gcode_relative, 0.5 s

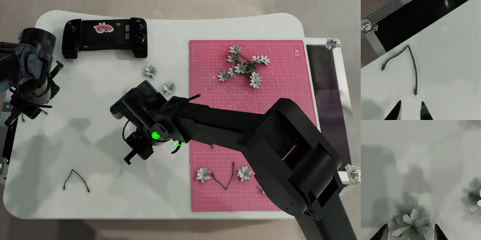R 340 55 16, 24 25 -94, 73 -69 0, 40. L 409 301 57, 18 28 -94, 83 -55 0, 17. Camera 0 -4 845, 42 -2 -91, -2 -100 1

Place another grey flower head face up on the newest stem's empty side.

T1 G91 G1 X0.4 Y0.0 Z-0.2 A0.2 B0.1 C0.0 S23.9
T2 G91 G1 X0.0 Y0.0 Z0.0 A0.0 B0.0 C0.0 S18.0
